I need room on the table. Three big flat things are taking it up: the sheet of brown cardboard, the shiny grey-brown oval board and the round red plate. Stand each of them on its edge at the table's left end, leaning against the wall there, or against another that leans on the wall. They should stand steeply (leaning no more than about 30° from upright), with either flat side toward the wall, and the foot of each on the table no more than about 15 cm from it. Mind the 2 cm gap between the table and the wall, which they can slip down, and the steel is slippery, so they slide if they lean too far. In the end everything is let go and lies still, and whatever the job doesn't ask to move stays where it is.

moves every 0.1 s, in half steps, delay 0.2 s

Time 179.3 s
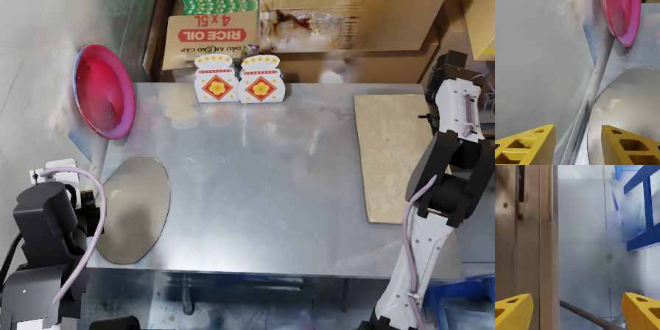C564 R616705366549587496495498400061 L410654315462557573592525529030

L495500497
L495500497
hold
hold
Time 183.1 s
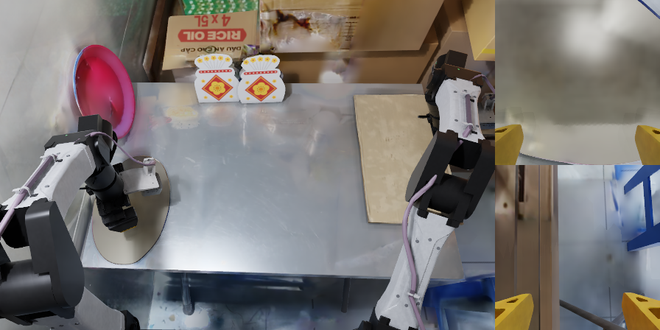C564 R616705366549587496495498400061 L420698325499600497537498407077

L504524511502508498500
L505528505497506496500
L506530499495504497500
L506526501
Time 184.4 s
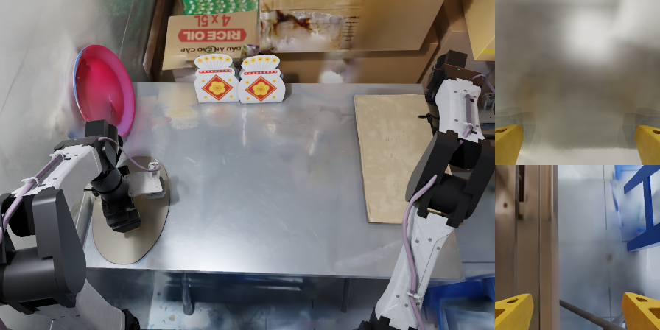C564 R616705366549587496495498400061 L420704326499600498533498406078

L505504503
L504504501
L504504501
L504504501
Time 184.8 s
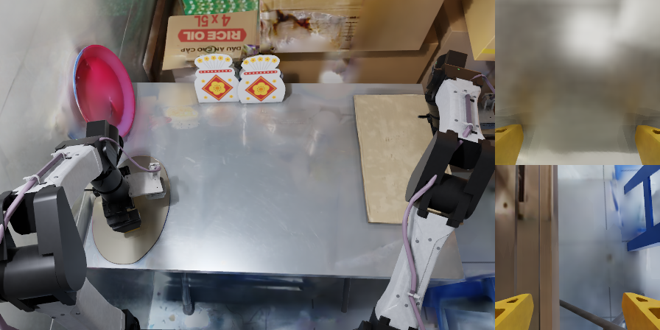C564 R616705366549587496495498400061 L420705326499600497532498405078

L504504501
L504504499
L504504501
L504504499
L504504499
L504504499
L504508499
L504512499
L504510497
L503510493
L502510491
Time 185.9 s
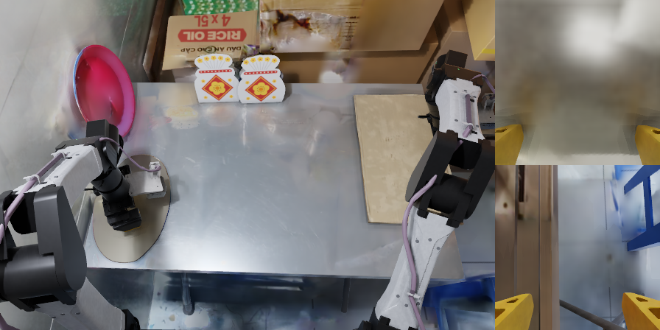C564 R616705366549587496495498400061 L421705327499600499532499405078

L502510491
L502510491
L502510491
L502510491
L502510491
L502510491
L502510491
L502510491
L502510491
L502510491
L510510490496496499500
L520510490496492499500
L544510485496480499500
L567510479495466497500
L584510469495454497500
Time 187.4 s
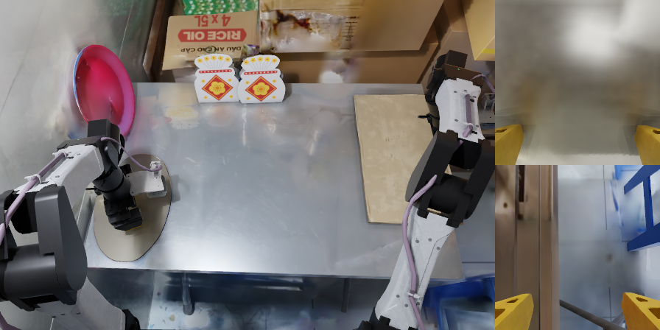C564 R616705366549587496495498400061 L422705328499600499533500405078

L589510464495444497500
L500500500500500500500
L500500500500500500500
L488500502
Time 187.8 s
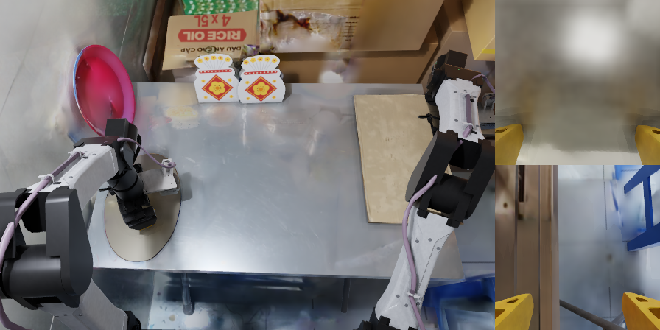C564 R616705366549587496495498400061 L428705328499600499536500407078

L494500499500494502500
L493500497500494502500
L493500497500494502500
L497500496500492498500
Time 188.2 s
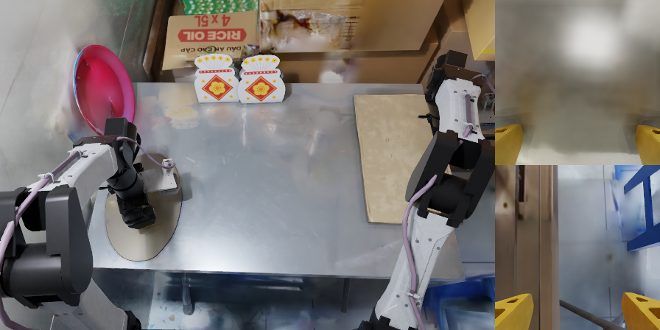C564 R616705366549587496495498400061 L428705329500600499534500406078

L501500496501490494500
L513500495504486481500
L525500493508480470500
L532500488511476461500
L539502482512476457500
L542502477512476455500
L544502473512476455500
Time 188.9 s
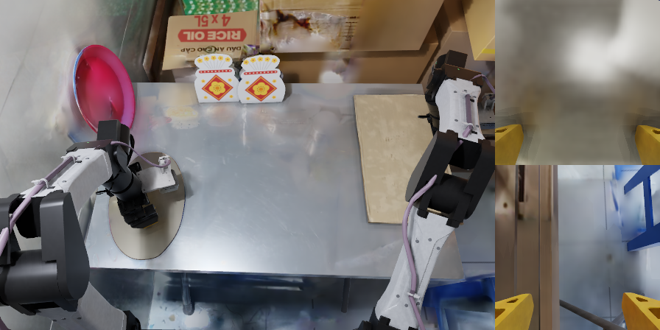C564 R616705366549587496495498400061 L431705330512599507540501408078

L545504469508474460500
L543504467507472464500
L500500500500500500500
L500500500500500500500
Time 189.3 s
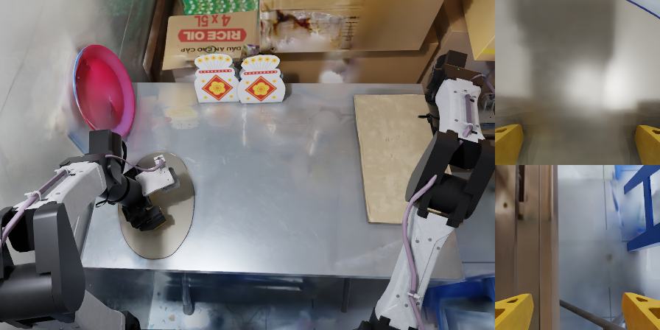C564 R616705366549587496495498400061 L436704330529594517547502412078

L487498517503504507500
L489498506503498507500
L488498500502498508500
L488498500502498508500
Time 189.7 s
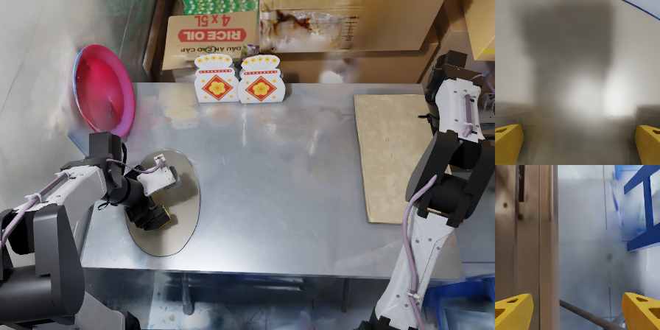C564 R616705366549587496495498400061 L438704330533593518547500412078

L494500499501494506500
L501500496503490506500
L518500490503482504500
L531504480500474502500
L539506470496466501500
L540506464494462501500
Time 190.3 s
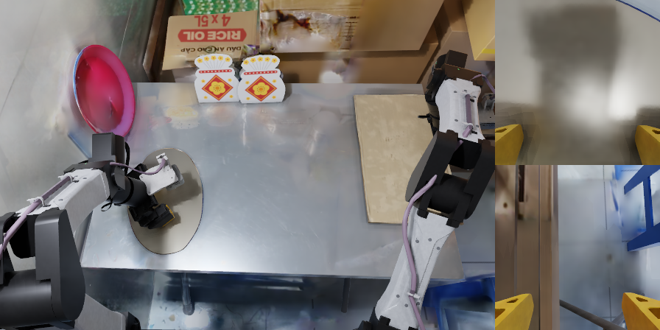C564 R616705366549587496495498400061 L441704332533591523549504413078

L537508460492458502500
L534508463491456504500
L530506464491454504500
L528506466493454505500
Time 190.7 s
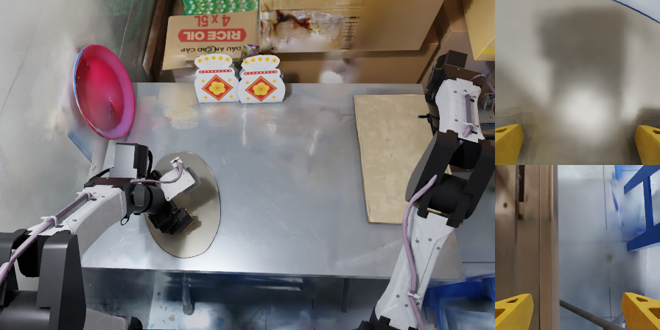C564 R616705366549587496495498400061 L451704328533590528559503420078

L526506466495452505500
L526506466495452505500
L524504469495450505500
L523504469495450505500
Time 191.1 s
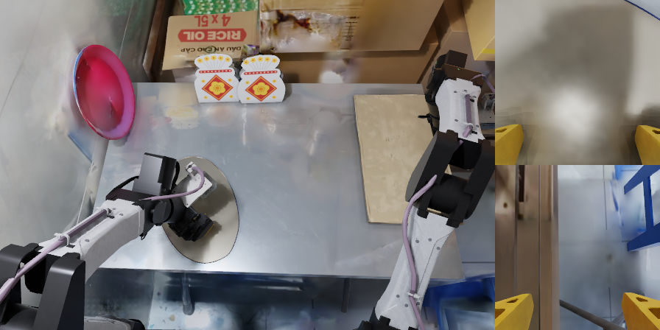C564 R616705366549587496495498400061 L460704324530590531571501429078

L521504470497450505500
L521504470497450505500
L523504469497450505500
L523504471496450503500
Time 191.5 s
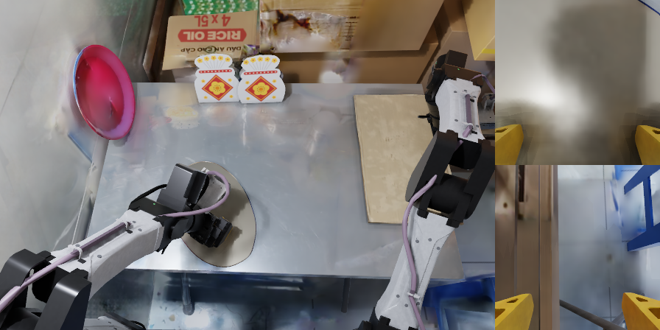C564 R616705366549587496495498400061 L468704320524591534581500442078

L523504473496450503500
L526504475496450503500
L530502476498450502500
L532502475498452502500
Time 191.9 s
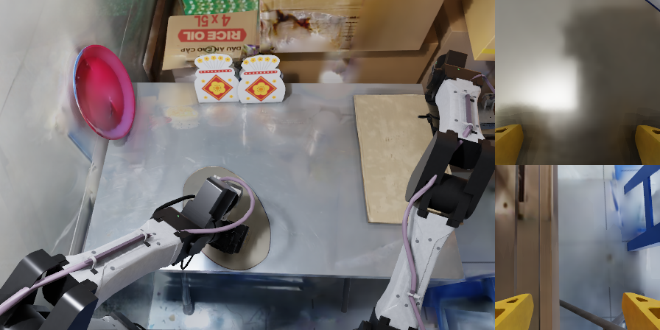C564 R616705366549587496495498400061 L476704315518591537590500457078

L530502476498452500500
L530502476498452500500
L532502474498452500500
L536502475500454500500
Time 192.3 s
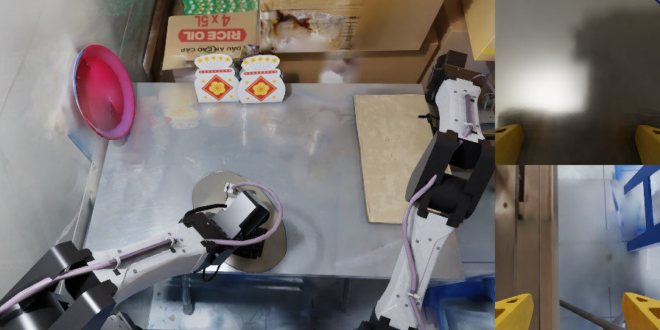C564 R616705366549587496495498400061 L484704311511592538596500473078

L538502474500454498500
L536504475500456500500
L536504475500456498500
L532504475500460498500
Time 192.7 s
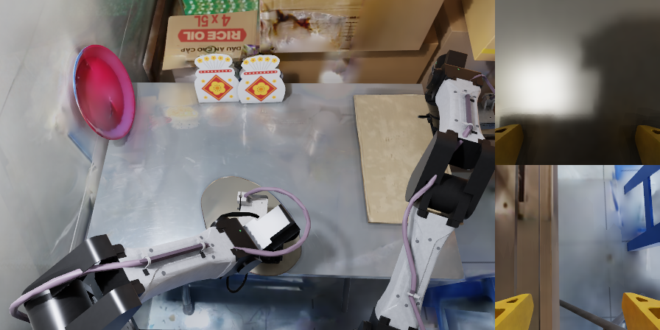C564 R616705366549587496495498400061 L492704306504592539600500490078

L523504481500466498500
L517504484500470500500
L515504485500474500500
L515504485498478498500
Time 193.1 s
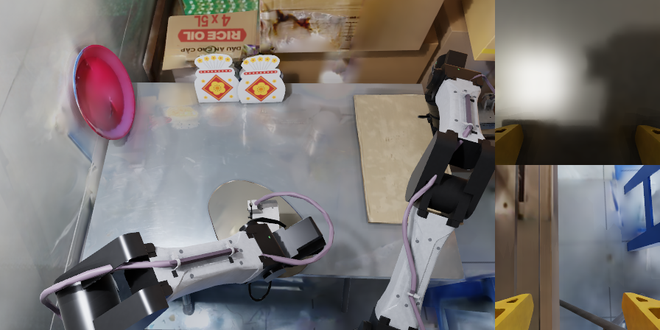C564 R616705366549587496495498400061 L498704303498592540600500506078

L511504486498482498500
L511504486498484498500
L513504485498484498500
L515504485496484499500
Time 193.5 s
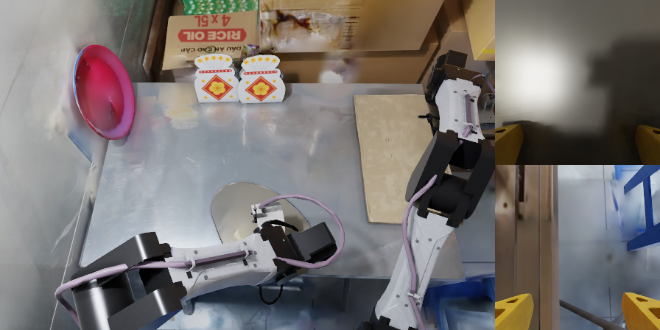C564 R616705366549587496495498400061 L501704302494591540599500514078

L511504486496486499500
L508504488496490499500
L504504491496492499500
L502504491496494499500
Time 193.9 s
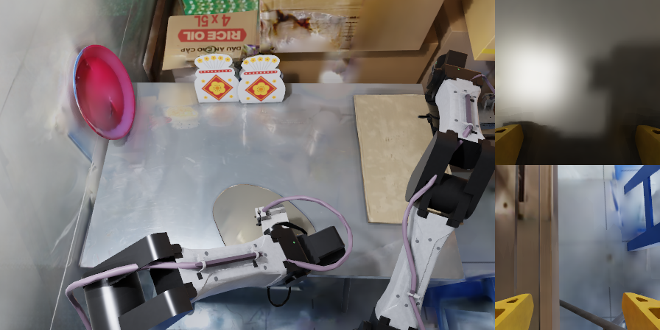C564 R616705366549587496495498400061 L503704301492591540598500519078

L500504492496494499500
L500504492496494499500
L500504492496494499500
L500504492
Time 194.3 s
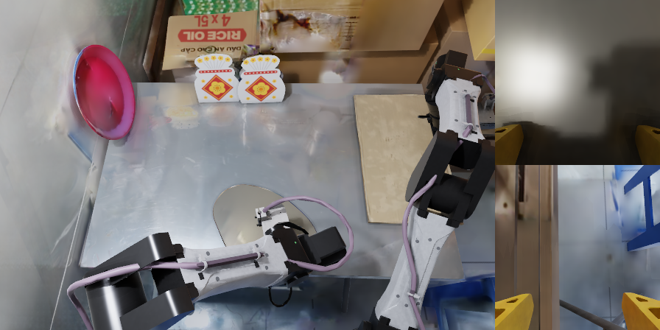C564 R616705366549587496495498400061 L503704301492591540598500520078

L500504492
L501504494
L501504494
L501504494
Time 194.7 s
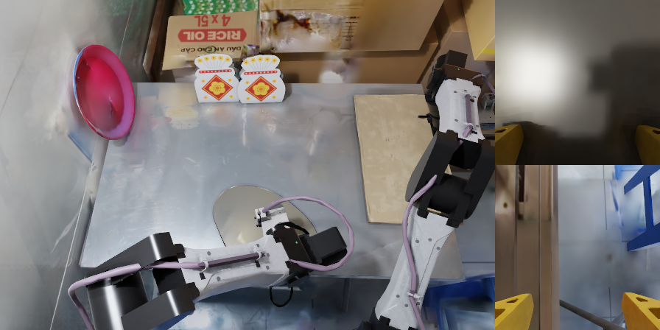C564 R616705366549587496495498400061 L503704301492591540598500521078

L501504494
L501504494
L501490494498500498500
L499478496498502498500
L495476505498516500500
L492474520500532500500
L485474529502546500500
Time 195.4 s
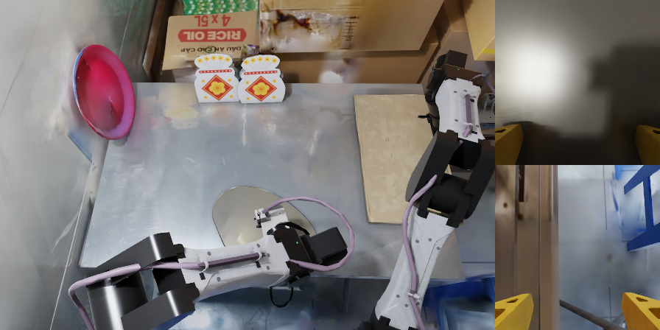C564 R616705366549587496495498400061 L503704300491592538598500522078

L477476537504554501500
L472476542507558505500
L468476547507560507500
L468476547509562506500
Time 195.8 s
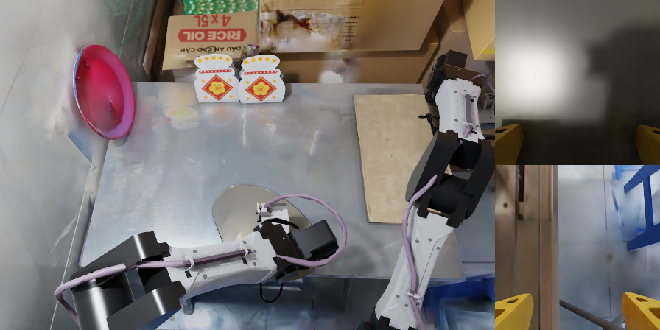C564 R616705366549587496495498400061 L503704302500593536600499503078

L468476545509562504500
L473484538509554504500
L477490531509544504500
L483500520509530504500
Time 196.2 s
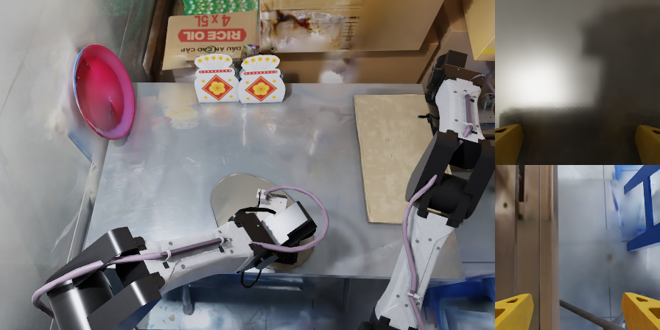C564 R616705366549587496495498400061 L500704307509593534597499476078

L484508513507518505500
L483508505505508505500
L480510502503502506500
L482510491501492506500
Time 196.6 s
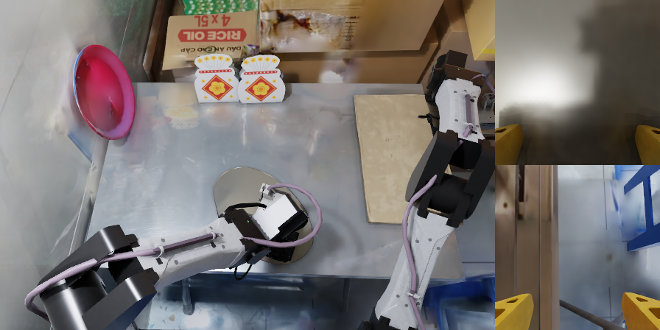C564 R616705366549587496495498400061 L500704310515592536593500463078

L489510484501482506500
L492508477501472504500
L497508472501466504500
L499508472499464504500
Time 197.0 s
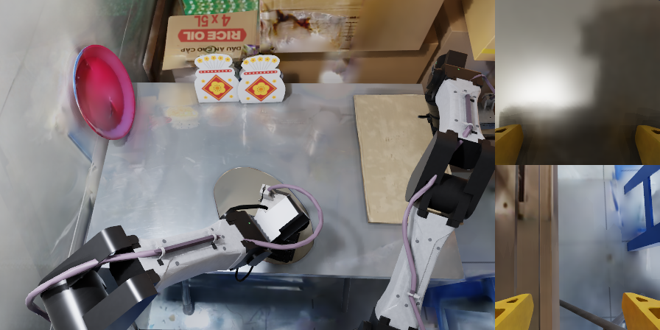C564 R616705366549587496495498400061 L501704309514592537594500466078

L501508475500462502500
L499508476500462502500
L499508476500464502500
L497506482500472502500
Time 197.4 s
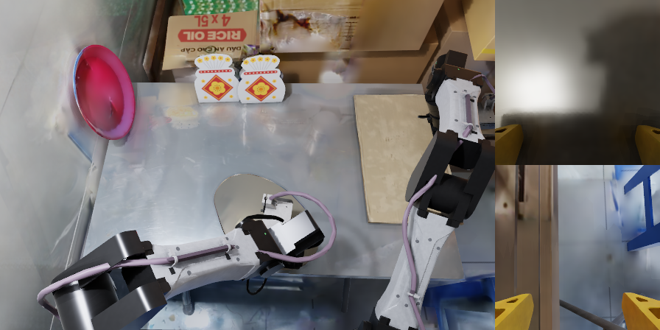C564 R616705366549587496495498400061 L503704304508592538598500481078

L497508484500476502500
L495508487500478502500
L497508484498478502500
L497506486498482502500
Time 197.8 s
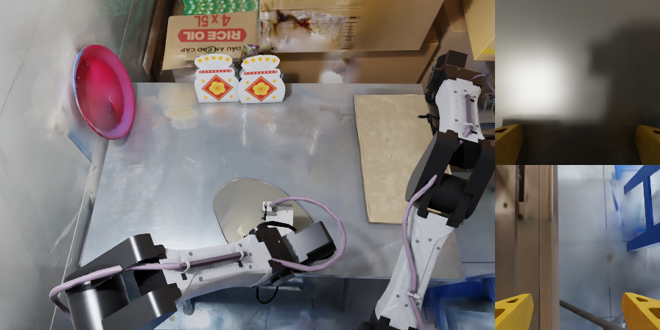C564 R616705366549587496495498400061 L504704302502592540600500494078

L499508484498484502500
L501506484498484502500
L499506486498486502500
L496508491498490502500
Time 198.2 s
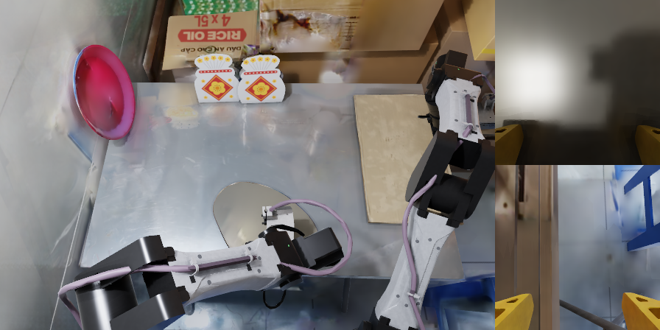C564 R616705366549587496495498400061 L505704300499592540600500504078

L495508495
L493506495
L493506497
L493506497
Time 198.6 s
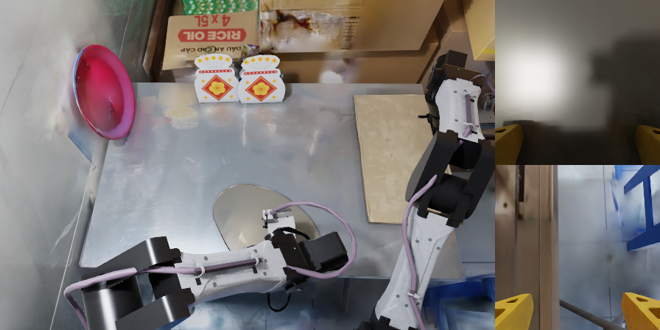C564 R616705366549587496495498400061 L506704299497592540600500508078

L493508495
L493508495
L493506495
L493506497
L493506497
L493506497
L493508497
L493506497
L493490495
L493474497
R500496500 L493460493503508506500
R500492500 L497448496511516504500
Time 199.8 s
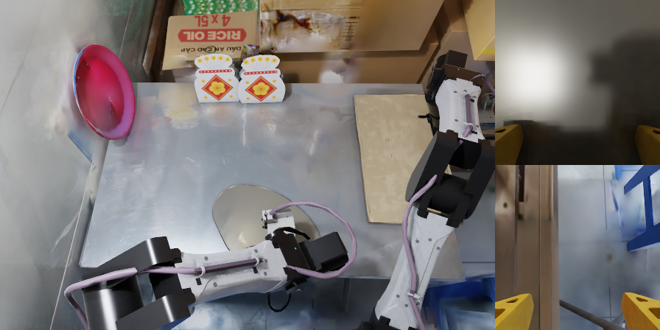C564 R616705366549587496495498400061 L505704298496592538600501509078

R498470500 L499448494524528506500
R494446501 L499448494532536508500
R470442512504490497500 L491450498538540509493
R445448523506480497500 L489450506541540510494
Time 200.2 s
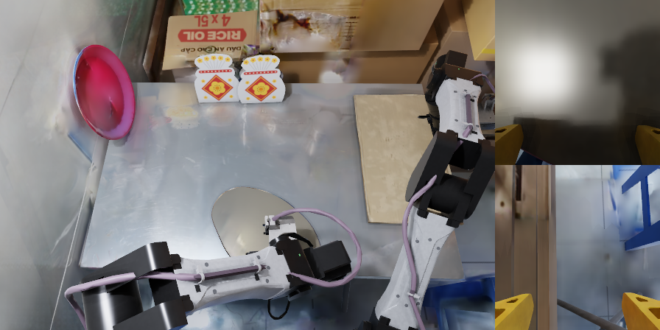C564 R615704365548587494495496400061 L504703293493593537600507502078

R436458516502478498500 L489450516538532507500
R424454517503474495500 L491448518538528507500
R423456511505474495500 L493448516538528507500
R419460503503472495500 L494450511538530507500
